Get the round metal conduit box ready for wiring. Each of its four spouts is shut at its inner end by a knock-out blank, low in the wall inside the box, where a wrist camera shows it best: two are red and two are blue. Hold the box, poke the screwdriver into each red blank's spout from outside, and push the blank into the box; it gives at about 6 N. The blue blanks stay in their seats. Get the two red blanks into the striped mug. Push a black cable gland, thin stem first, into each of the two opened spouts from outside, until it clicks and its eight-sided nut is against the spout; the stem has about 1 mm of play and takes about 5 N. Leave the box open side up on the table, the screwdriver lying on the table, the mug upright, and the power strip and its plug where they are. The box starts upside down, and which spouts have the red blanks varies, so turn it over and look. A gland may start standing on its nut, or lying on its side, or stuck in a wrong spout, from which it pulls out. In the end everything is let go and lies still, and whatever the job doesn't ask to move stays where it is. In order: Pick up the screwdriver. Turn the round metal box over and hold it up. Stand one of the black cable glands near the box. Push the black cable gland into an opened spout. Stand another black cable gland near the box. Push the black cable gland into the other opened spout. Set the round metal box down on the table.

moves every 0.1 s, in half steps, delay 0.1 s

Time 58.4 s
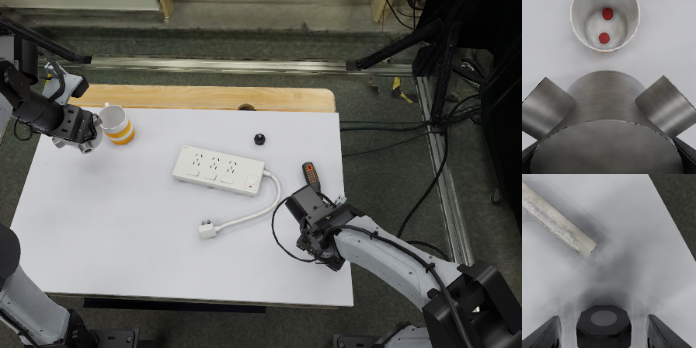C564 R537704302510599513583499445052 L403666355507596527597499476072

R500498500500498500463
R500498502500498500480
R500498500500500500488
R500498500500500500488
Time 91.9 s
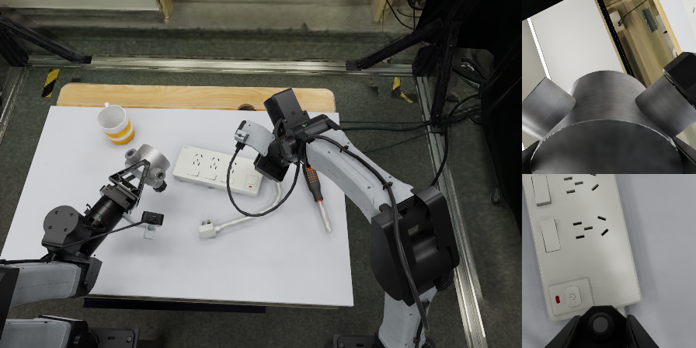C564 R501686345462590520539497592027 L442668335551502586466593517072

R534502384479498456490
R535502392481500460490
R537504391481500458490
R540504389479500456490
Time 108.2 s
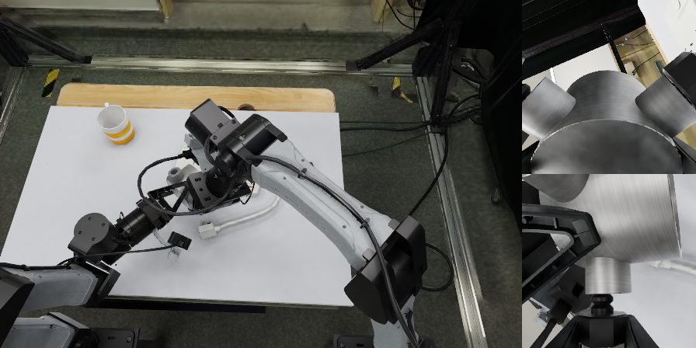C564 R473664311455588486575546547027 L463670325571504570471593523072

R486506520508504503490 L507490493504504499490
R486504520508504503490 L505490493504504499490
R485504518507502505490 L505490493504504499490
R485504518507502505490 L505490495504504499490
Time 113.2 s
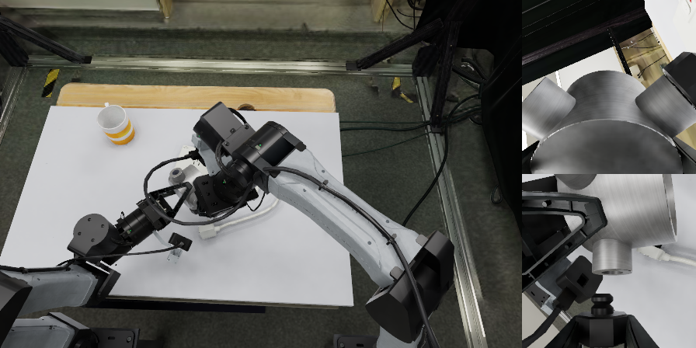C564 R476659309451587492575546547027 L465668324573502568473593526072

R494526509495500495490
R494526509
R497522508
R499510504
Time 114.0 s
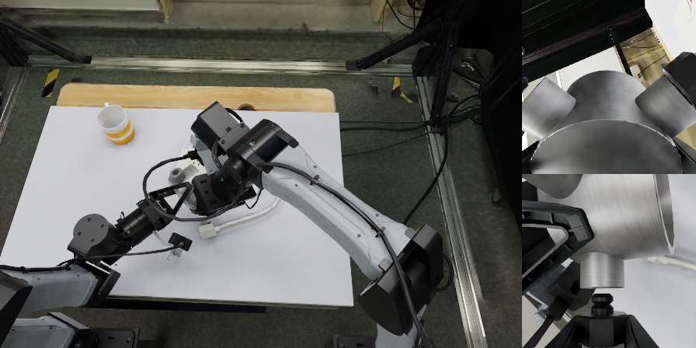C564 R475662310453588490576546547027 L465668324573502568473593526072

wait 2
L500500500496502497490
L500502500493502495490
L502500500495502495490
L505500497
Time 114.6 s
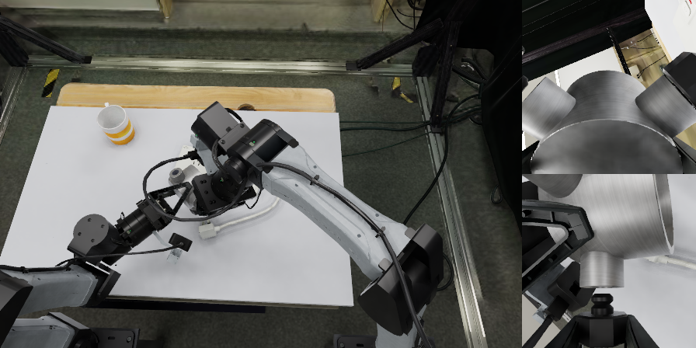C564 R475662310453588490576546547027 L465668324573502568474593524072

L509500493498504498490
L512498492500506498490
L514498490500506500490
L512498490
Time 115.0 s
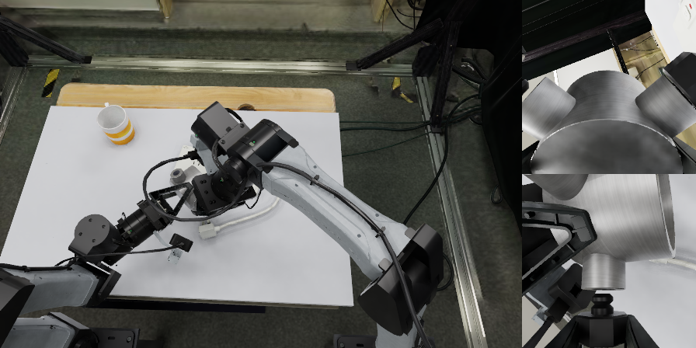C564 R475662310453588490576546547027 L465669323573503568475594523072

R498502502 L509498493
R497502504 L505498495
R492504509 L503498496
R490508512500502500490 L503498496
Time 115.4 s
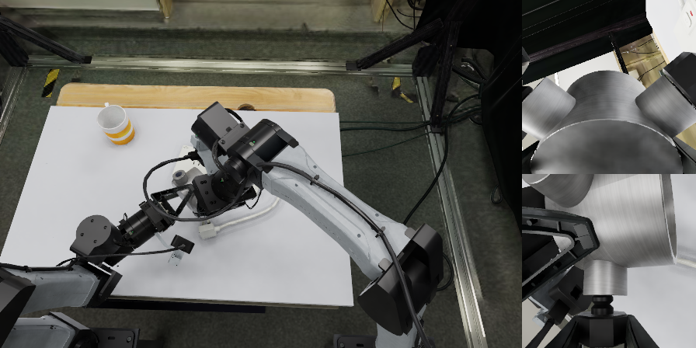C564 R475662310454588489576546546027 L466669323574503567475594524072

R487510514500502498490 L503498496
R485510516 L505498497
R487508514500502498490 L503496496
R485506514 L505494497
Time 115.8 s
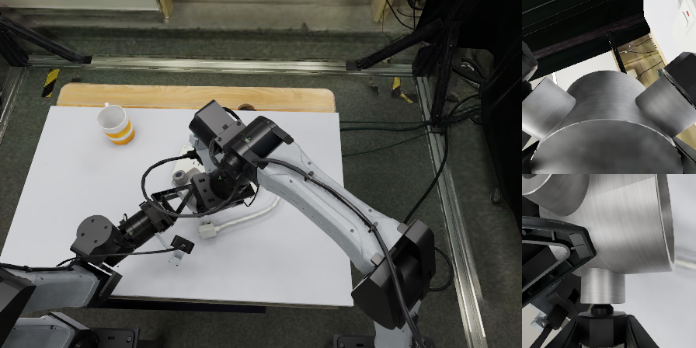C564 R475663311455589488577545545027 L466669323574504567475594522072

R488504512 L505492497
R488504512 L505490497
R488504512 L505490497
R488504512 L505490497
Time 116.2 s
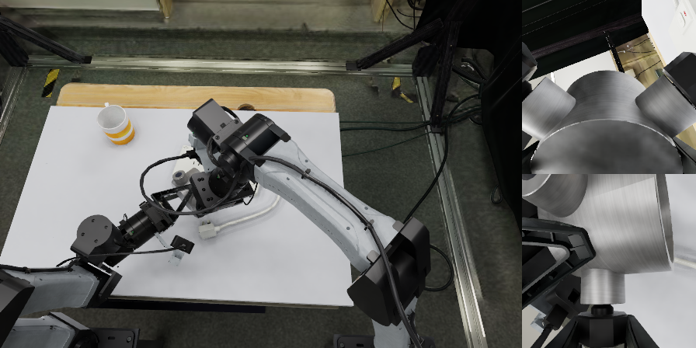C564 R475663311456589487577545545027 L466670323574504568474594522072

R488504512 L505492497
R490504510 L502494500
R492502511 L500494502
R492502511 L500496500
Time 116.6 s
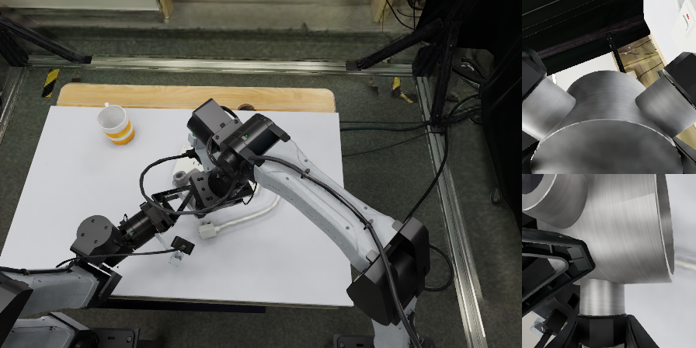C564 R474663311456589487577545545027 L466669322574504567475594522072

R492502511 L500496500
R492502511 L502494500
R494502511 L502494500
R494500509 L502494500
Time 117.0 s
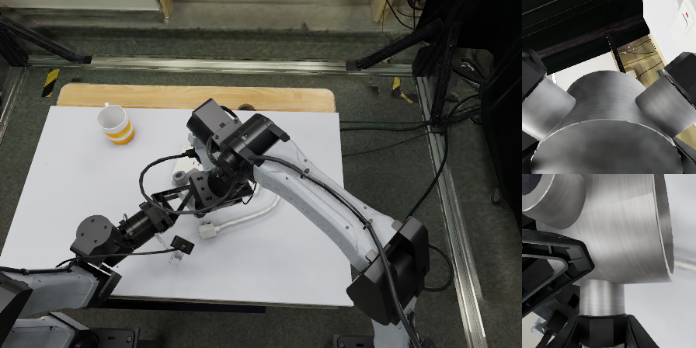C564 R474664311456589488578545544027 L466669322574504567474594522072

R495500507 L502494498
R495500505 L504494499
R495500505 L504494499
R495500505 L504494499
R497500506 L504494499
R497500506 L504494499
R497500506 L504494499
R495500505 L504494499
R495500505 L504496499
R497500506 L504494499
R497500506 L504494499
R497498506 L504492499
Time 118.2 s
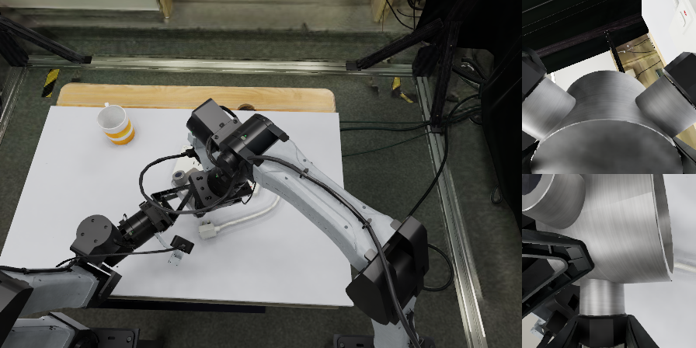C564 R474664312456589488578545544027 L466670323574504568474594522072

R495498503 L504494499
R498498502 L504492499
R500496500 L504494499
R502494498 L504494499
R505494495 L504494499
R505494497502502502518 L502494498
R505494497502502502518 L503494496
R507492493500500502513 L502494498
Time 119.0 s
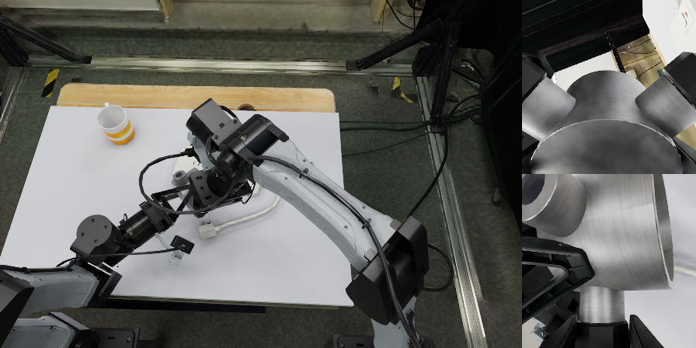C564 R474664313455589490578545545037 L466669322575503567475594523072

R509494481 L495506503
R510492479 L496510501
R510492479 L495512503
R509490481 L495512503
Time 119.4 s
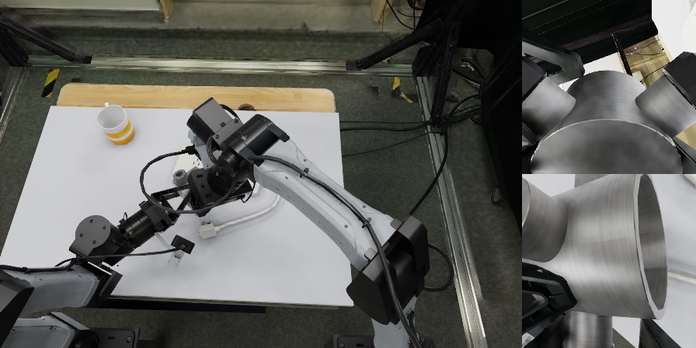C564 R474665314455589492578544545044 L467667322575501566477594525072

R509490481 L495512503
R512486478 L495512503
R517484474 L493512503
R528474468495500503523 L493512505496496501490
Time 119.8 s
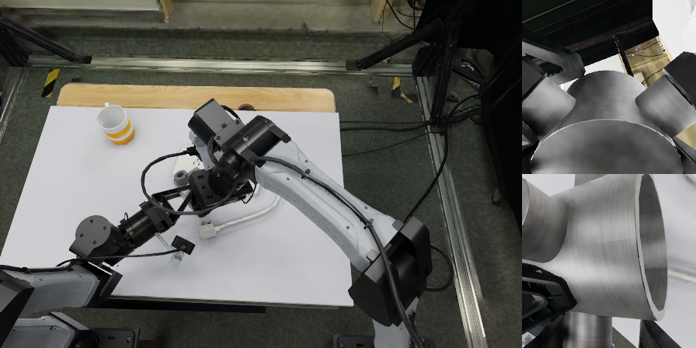C564 R474665314455589491578544545044 L467667322576501565477594526072

R536466466495502507523 L491514507493494503490
R551450472493504515535 L488514508493492503490
R562440482490506523524 L488514510494492501490
R571438498485508530521 L497504506496496499490
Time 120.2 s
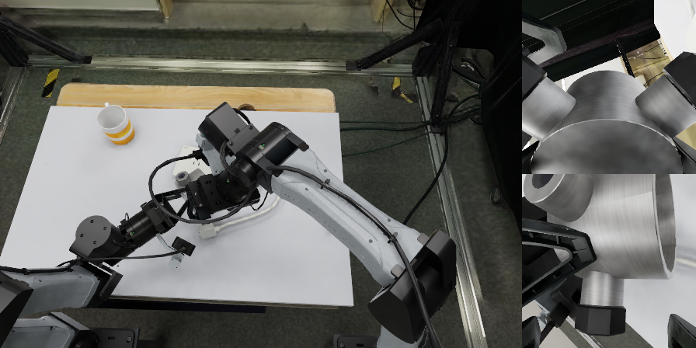C564 R477660309450586491575548546077 L468667321577501564477594527072

R574438507483508538509 L508492501498502498490
R551458501485502528505 L510492502
R545456496486500532500 L536464492504512490490
R547450496485500538500 L558438482509520485490
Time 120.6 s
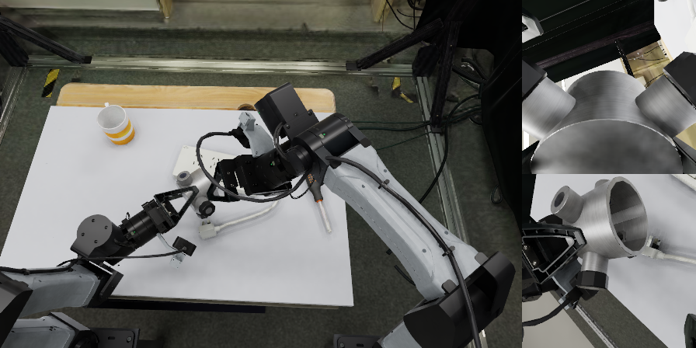C564 R488649314433574494567564537098 L469666321578500563478594527072

R550452492485500540500 L567422475511526482490
R551450499487502538500 L565420475512526480490
R538456492488500536500 L559428478509526481490
R524470488489496529500 L542448483504520487490
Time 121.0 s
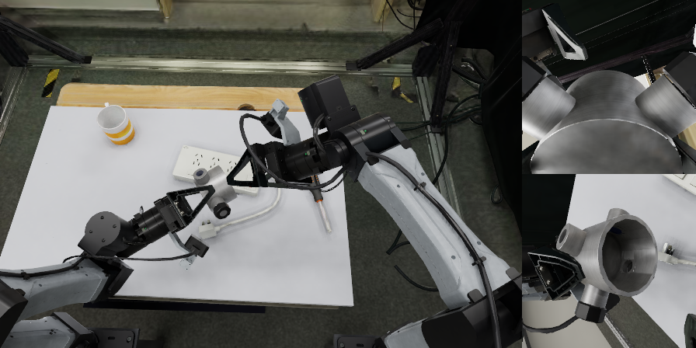C564 R496643317419559495555578531098 L480655317585490551489592536072

R523476486487496526500 L540450483504518487490
R524478490489498527500 L535456484504516489490
R528480491489500527500 L535458484504516489490
R526480490490500523500 L530462489504514490490
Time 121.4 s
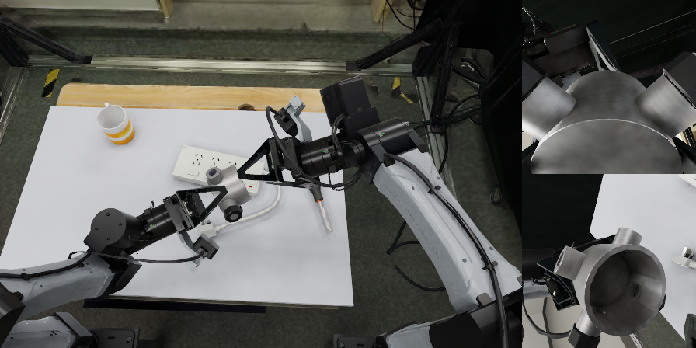C564 R499639317412547494543585529098 L487648314589483541498591541072

R520480489491498519500 L524470492501510492490
R518484491488498520500 L521478496499508494490
R518490491486500520500 L519484497499506494490
R518494489484500520500 L516488499497506495490
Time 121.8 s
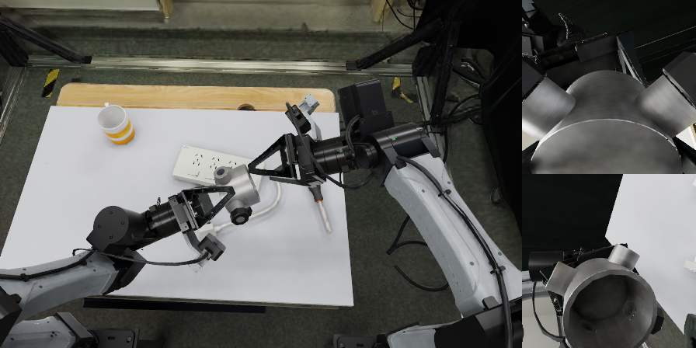C564 R502637318407537494534590528098 L491642312591478535504590544072

R518490491486500520500 L514490500497504495490
R514488492489500516500 L512492502
R510490492489500516500 L510496504
R506492489487498518500 L505500507
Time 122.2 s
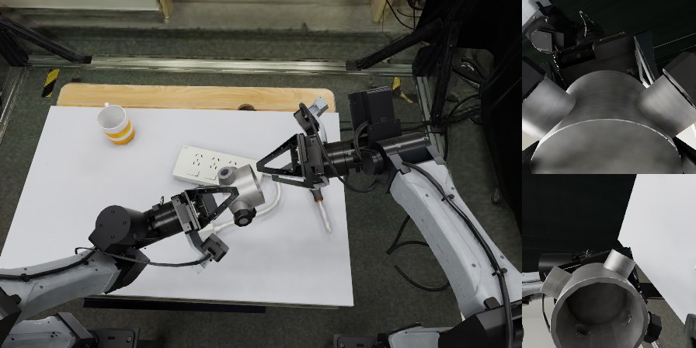C564 R504637318404529494526593526098 L492640311592477532507589545072

R500496488487498514500 L505502509
R498498489488500510500 L503502509
R497496491491500505500 L503504509
R499494492491500503500 L503504509
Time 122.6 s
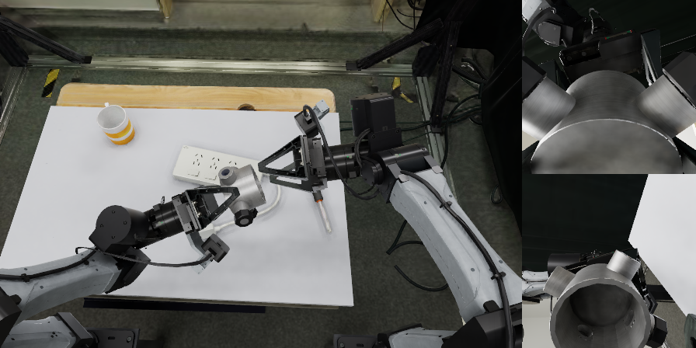C564 R504637318403523494521595524098 L493640311592476532507589545072

R503496494492500501500 L503504509
R503498492492500501500 L501502506
R504500490492498501500 L499498504
R504500490492498499500
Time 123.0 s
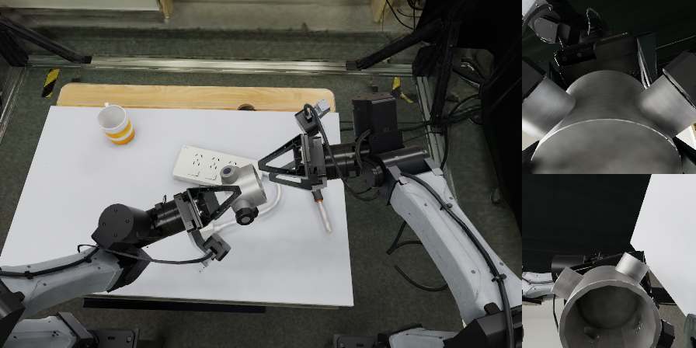C564 R503636318402521494519595524098 L493641311592477532507590543072

R504502490492500499500
R503502492492500499500
R503500496
hold
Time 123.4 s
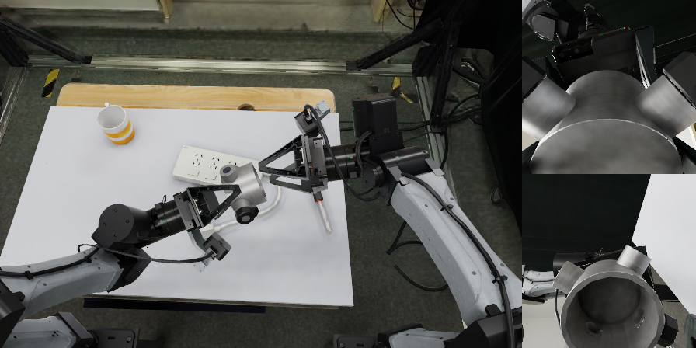C564 R504636317403521493519596522098 L493641312591477533507590543072

hold
hold
hold
hold
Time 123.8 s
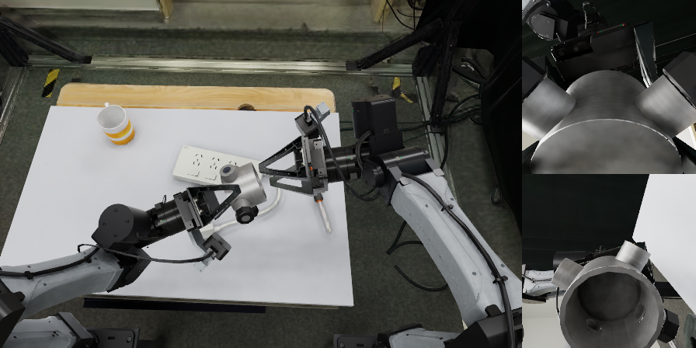C564 R504637316403521493520596519098 L493640312591477533507590543072

R498502502
R496506499
R487512496
R481518493
R483516493
R482510497
R483506503506504499500
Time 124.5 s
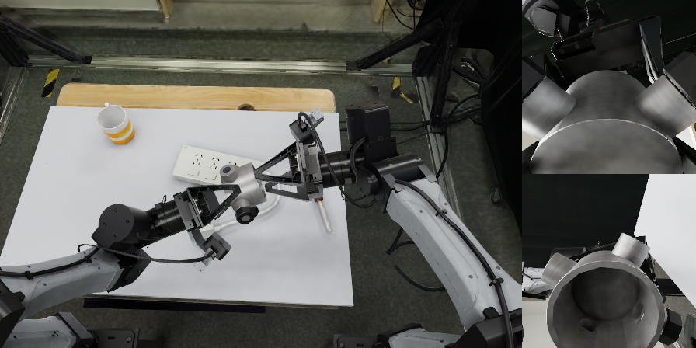C564 R502638314403521491519597518098 L493640312591477533507590543072

R480510501504504499500
R480510501505504497500
R483510503505506497500
R485508505505506497500
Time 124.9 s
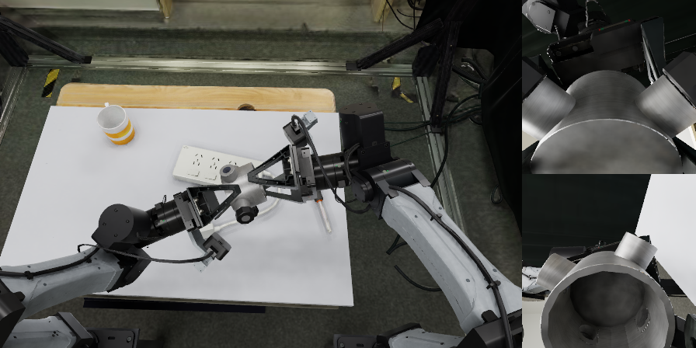C564 R499639313403520490518596519098 L493640312591477533507590543072

R485510505504506499500
R489510506504506499493
R493510507502506498493
R497506508504506499500
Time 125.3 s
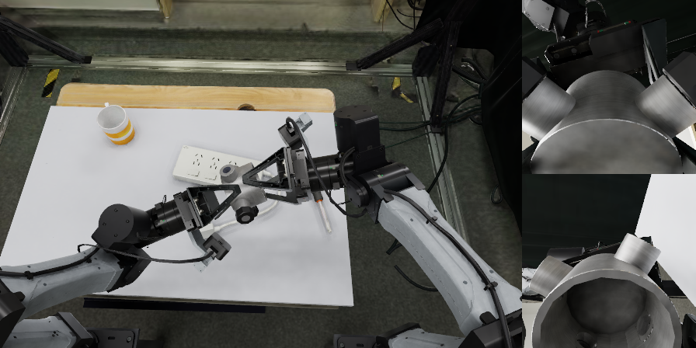C564 R497639313403520490518596519093 L493640312591477533507590543072

R497504508504506499500
R497506506504504499500
R497506506505504497500
R499506506502504498464
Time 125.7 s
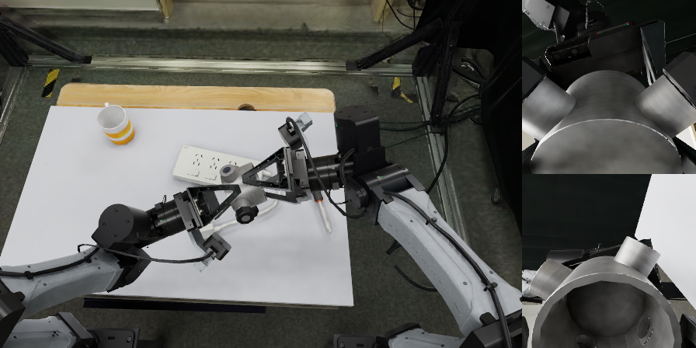C564 R497639313402521492519596519091 L493640312591477533507590543072

R499504504502502498464
R500502502502502498481
R500500502502500498484
R500500502500500500484
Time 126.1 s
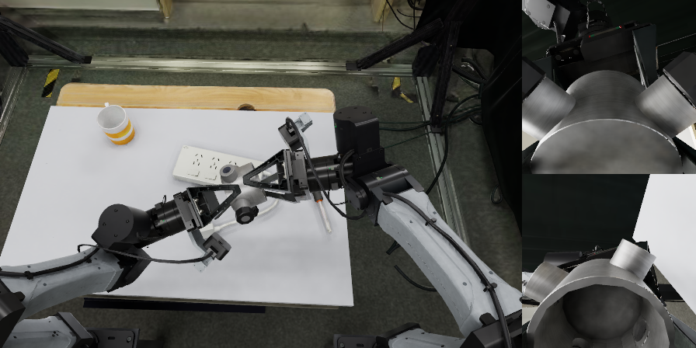C564 R497640314403521493519596520072 L493640312591477533507590543072

R500500502500500500484
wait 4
L500500500500502500527
L500500500500502500527
L500502500500502500520
R499496496 L502516502495502503500
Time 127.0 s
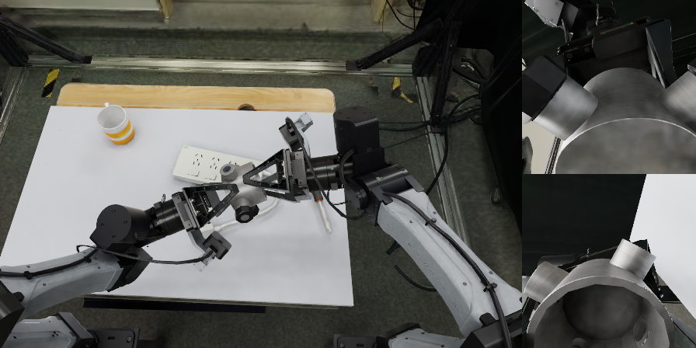C564 R497641314403523494521596520072 L493638311591474533509589545097

R499496496 L502518500495502505500
R499496496 L502518500495502505500
R499496496 L502516500495502503500
R499496496 L502516500495500503500
R499496496 L496518497
R499496496 L489520496
R502496498 L471524491
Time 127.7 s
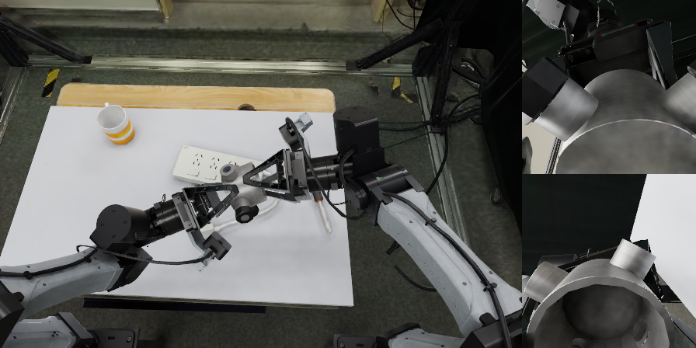C564 R497641314403522494521596519072 L493639311591474532509589545097

R504496499502498500490 L458524487
R508504499505500495490 L446518484
R511512498508502489490 L445510480
R514528492512504478490 L457508480
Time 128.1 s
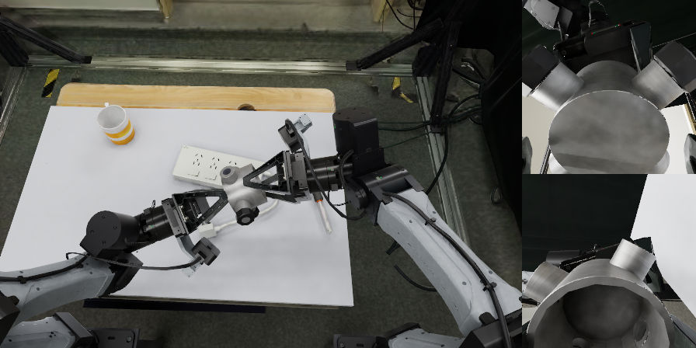C564 R497641313403523492521596521072 L487642310591477533507590543097

R514542488518506469490 L468506484
R519556487524506457490 L481504491
R520564481529504452490 L489504494
R523564482532502447490 L492506497
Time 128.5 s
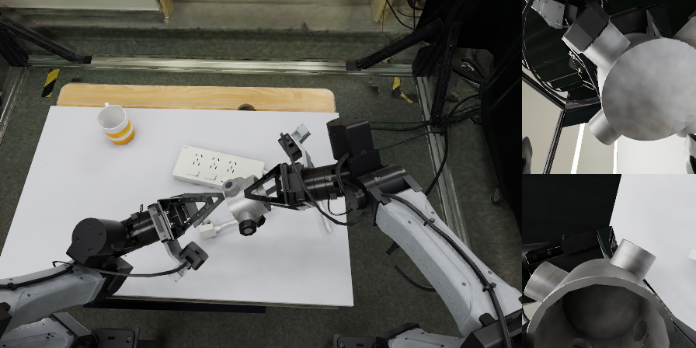C564 R498649311407536494533591525072 L483643308592475532508589544097

R529564483534500445490 L492506497
R537564486534500443490 L492506499
R543562487532498443490 L494508499
R549562488530498442490 L494506501
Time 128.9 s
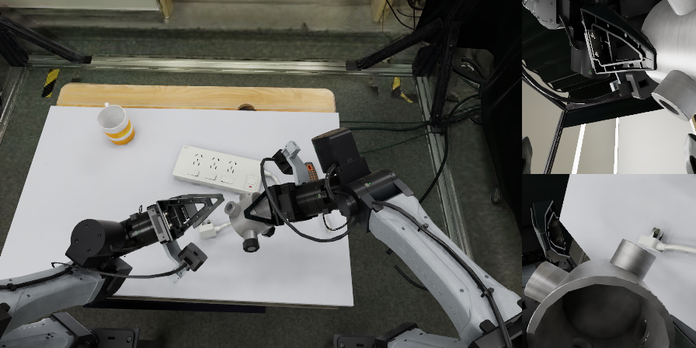C564 R500660308419558498553576538072 L483643307592475532509589544097

R553564485529498440490 L496504501
R560564484529496440490
R564564483527496440490
R567564487525496437490
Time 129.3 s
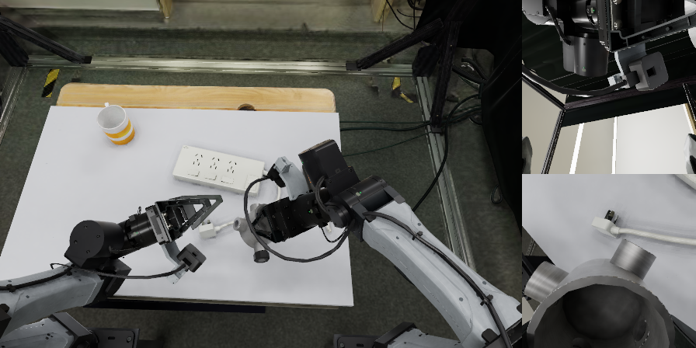C564 R505669305436577503568555549072 L482643307592476532508590544097

R568564492525496437490
R565566497525494437490
R566570503525494437490
R561570509523496439490
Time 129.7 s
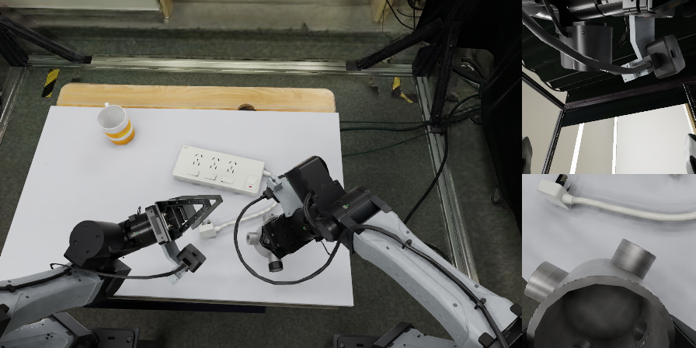C564 R510678303457590509575530559072 L482643307592476532508590544097

R556572514520498445490
R546554514516500456490
R540544517516502466490
R531534518515502474490
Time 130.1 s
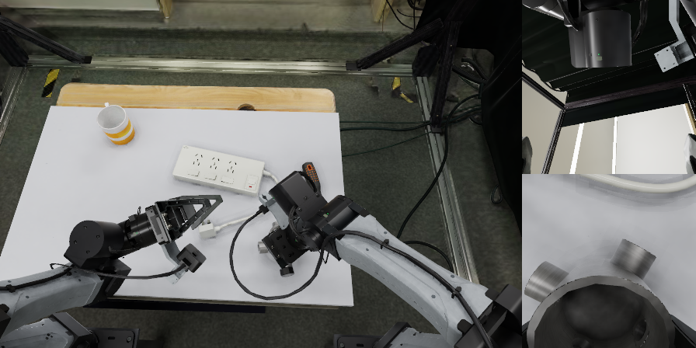C564 R514688302476596513577510563072 L482643307592476532508590544097

R530534515512502478490
R529530511509502481490
R527526511509504483490
R523522508509504485490
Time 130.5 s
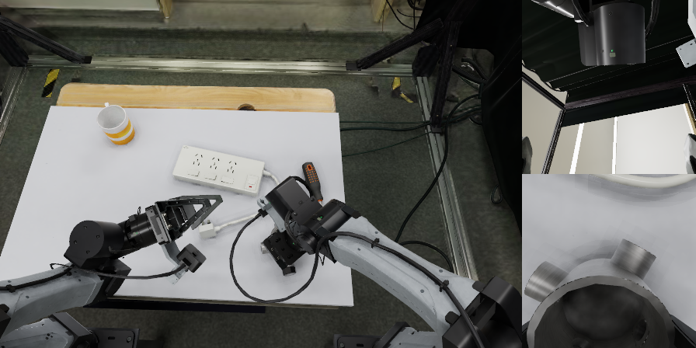C564 R515692303480597516576505565072 L482643307592476532508590544097

R523524508506504487490
R523524506504504487490
R523522506504504487490
R523520506504504487490
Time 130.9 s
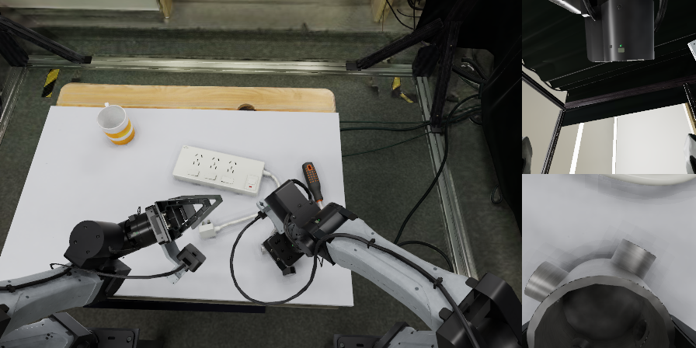C564 R515695303481597517576504565072 L482643307591476532508590544097

R523514506506504489490
R525512506504504489490
R526510504504504487490
R526508504504506487490
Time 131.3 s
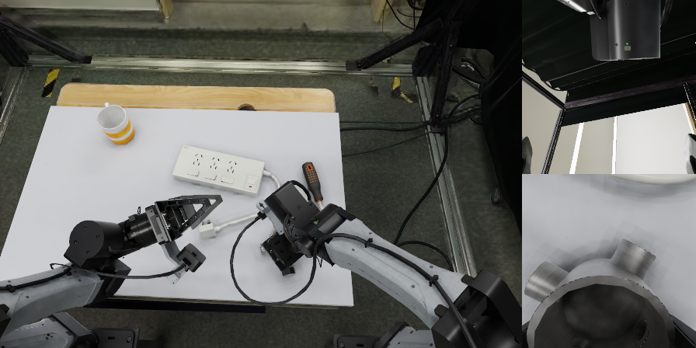C564 R515696303480597517576504565072 L482643307591476532508590544097

R526508504504506487490
R526508504504506487490
R524506502502504488490
R518506501502504490490
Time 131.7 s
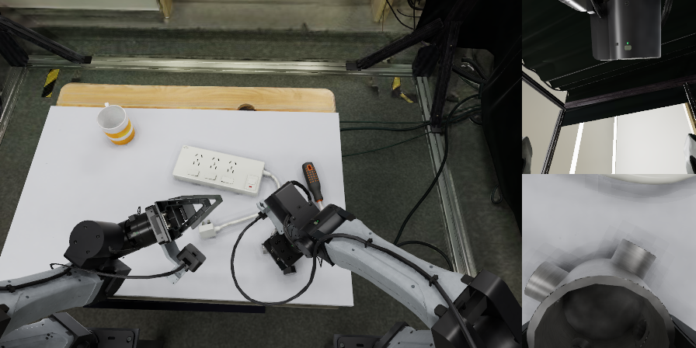C564 R516696304483597519576501565072 L482643307591476532508590544097

R514504498499504494490
R511504496
R507504495
R505504493
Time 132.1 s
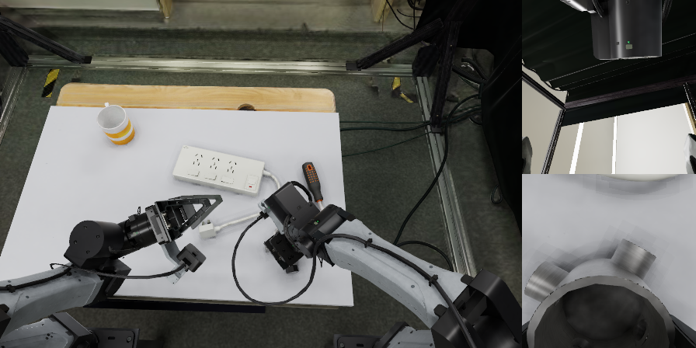C564 R517696305485597520577499564072 L482643307591476532508590544097

R505504493
R505504495
R505504497
R503502496
R503502496
R503502496
R503502496
R503502496
R503502496
R503502496
R503502496
R503502496
R503502496498500498527
R503502496498500498527
R500502500500498500520
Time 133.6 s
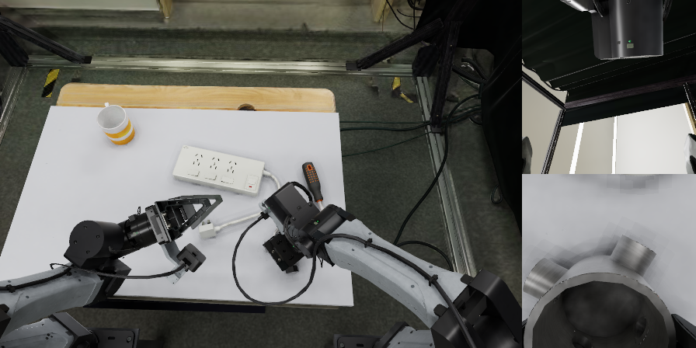C564 R518697304487597519577498563088 L482643307591476532508590544097

R492496509503498505500
R490496510505498505500
R488494510505498505500
R489484506505498505500
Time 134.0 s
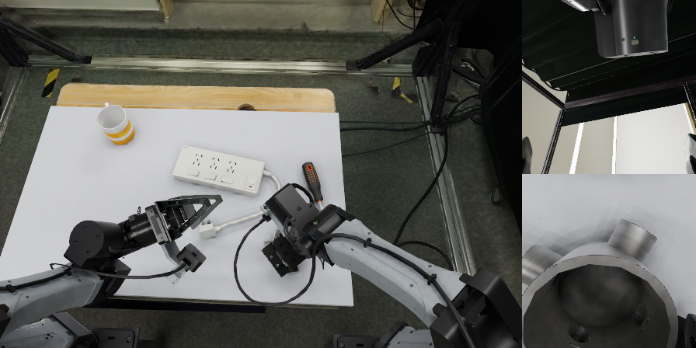C564 R519697303489598517578498563098 L482643307591476532508590544097

R493474503505498505500
R500452498
R503430492
R504410490
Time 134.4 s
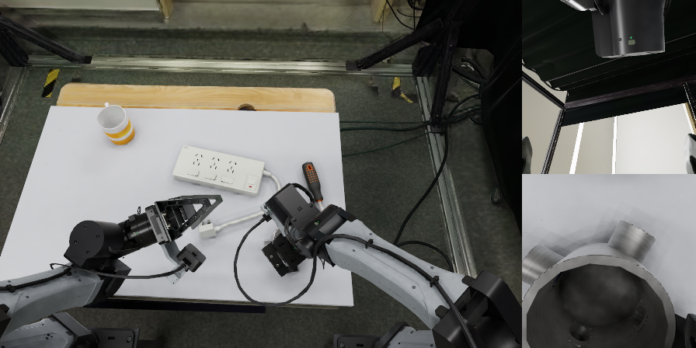C564 R520696303488598518578498563098 L482643307591476532508590544097

R504402490
R506420487
R509438483
R507462485
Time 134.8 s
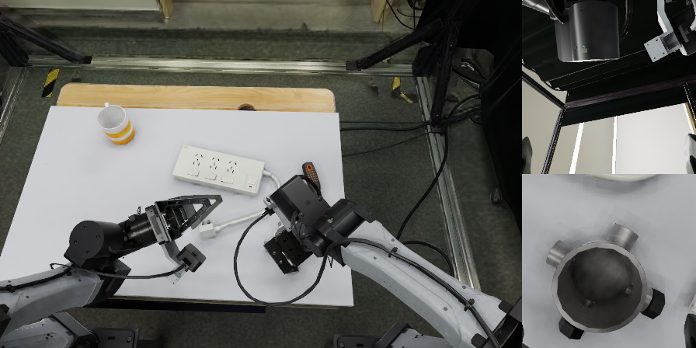C564 R520684302486597520578498563098 L482643307591476532508590544097

R504472490
R499476496
R496476499
R493474503
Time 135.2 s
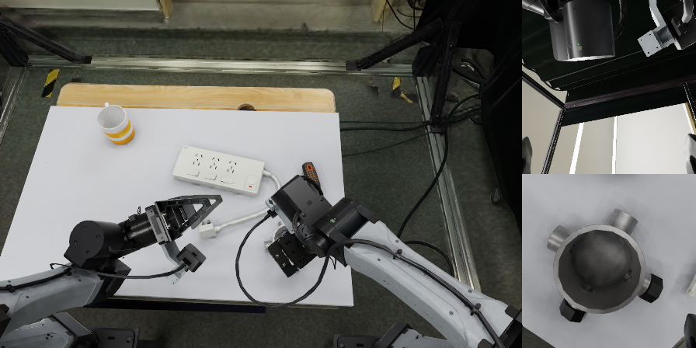C564 R522683300488598517577498563098 L482643307591476532508590544097

R491474503505498505500
R493476505505500505500
R496486501
R500496500
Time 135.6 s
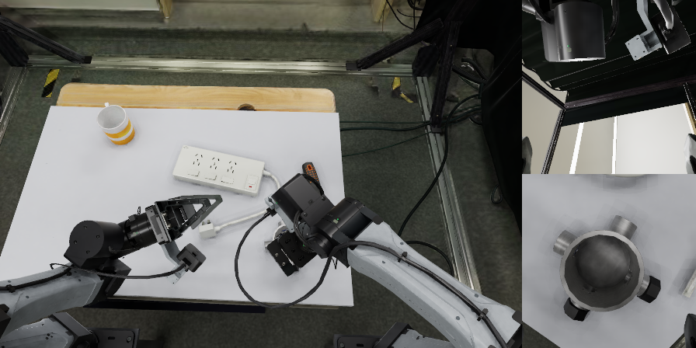C564 R521680301486597519577498564098 L482643307591476532508590544097

hold
hold
hold
hold
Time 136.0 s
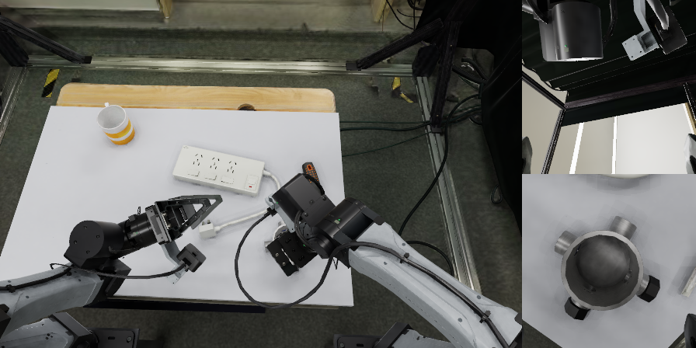C564 R521680300486597520577498564098 L482643307591476532508590544097

hold
hold
hold
hold
